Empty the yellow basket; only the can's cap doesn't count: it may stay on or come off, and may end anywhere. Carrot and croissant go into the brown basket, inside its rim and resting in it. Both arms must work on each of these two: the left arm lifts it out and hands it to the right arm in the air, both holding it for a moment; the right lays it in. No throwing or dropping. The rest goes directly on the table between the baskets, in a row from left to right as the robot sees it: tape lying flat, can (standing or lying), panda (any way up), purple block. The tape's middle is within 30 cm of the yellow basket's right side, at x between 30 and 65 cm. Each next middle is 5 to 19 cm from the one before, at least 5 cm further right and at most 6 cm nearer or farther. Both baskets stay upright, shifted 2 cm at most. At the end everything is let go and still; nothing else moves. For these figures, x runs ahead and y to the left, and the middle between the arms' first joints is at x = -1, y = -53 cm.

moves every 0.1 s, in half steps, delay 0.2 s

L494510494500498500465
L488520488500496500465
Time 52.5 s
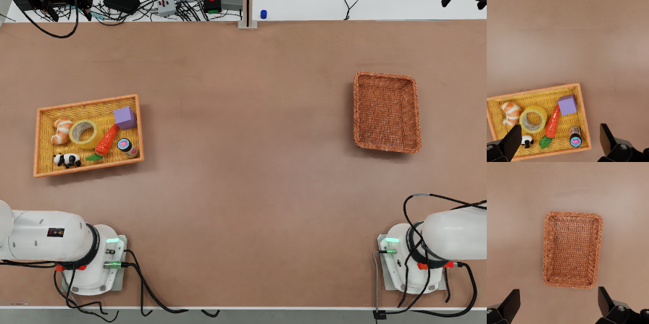C570 R634644401494600498600506495090e636596286 L382658409501600501600499501088e374595289

L470546470500490500466
L454568454500484500483
L432596430502476500500
L418614408502472500500
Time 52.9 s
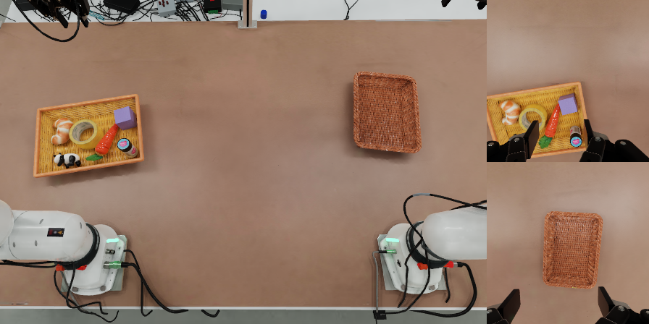C570 R634644401494600498600506495090e636596286 L381663408501600500600499503054e374595288

L409626392504470500500
L409630384504468500500
L411630382504468500500
L413630384504468502500
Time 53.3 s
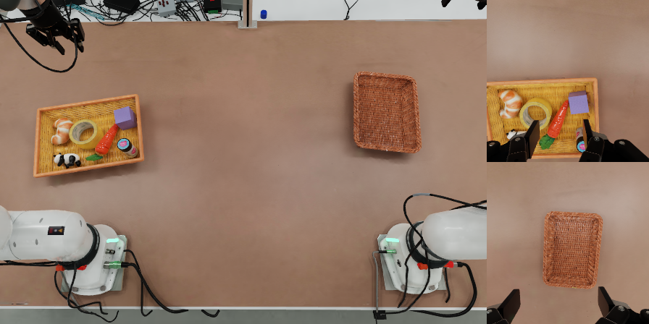C570 R634644401494600498600506495090e636596286 L369681399500600499599500515053e372593282

L415628388504468502500
L413628390504468502500
L411626392504468504500
L411624394504468504500
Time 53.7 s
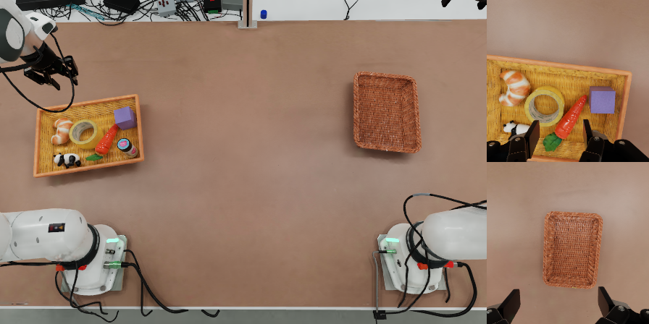C570 R634644401494600498600506495090e636596286 L356703384501600498595499531053e371592275

L420610406504472504500
L430596418502476504500
L446568442502482504500
L460548462502488506500
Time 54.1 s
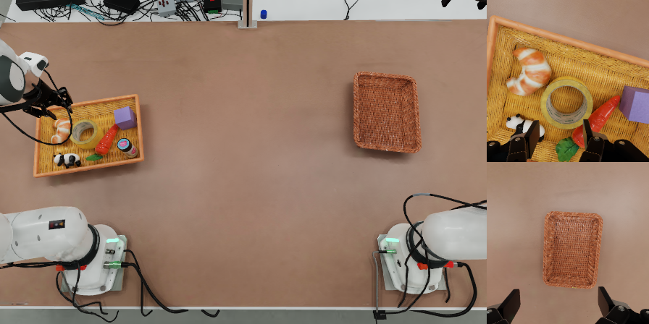C570 R634644401494600498600506495090e636596286 L343723370502600499589499545053e369592274

L474526482500494506500
L484512492500496504500
L488502498
L488500500
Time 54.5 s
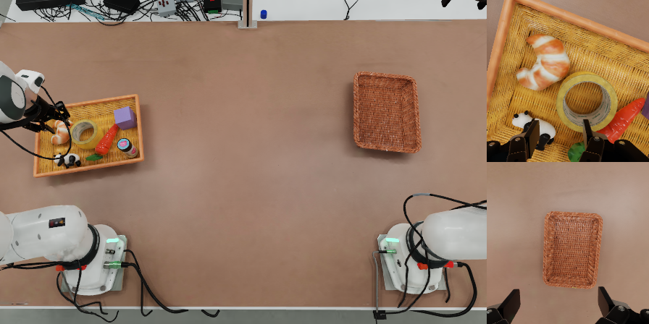C570 R634644401494600498600506495090e636596286 L338730364501600499586499551053e368592274

L488500500
L488500500
L488500500
L492500498
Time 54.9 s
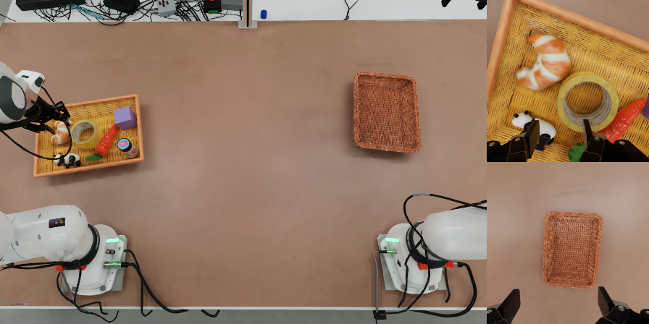C570 R634644401494600498600506495090e636596286 L338731364501600499586499551053e368592275

L496500498
hold
hold
hold
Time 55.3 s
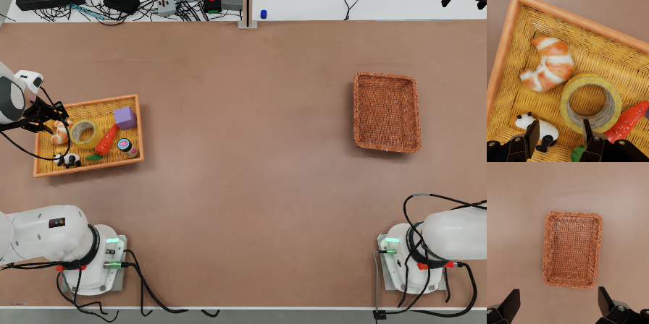C570 R634644401494600498600506495090e636596286 L337730364500600499586500552053e368592275

L500512500
L500522502
L498550504
L496574506
L498590504
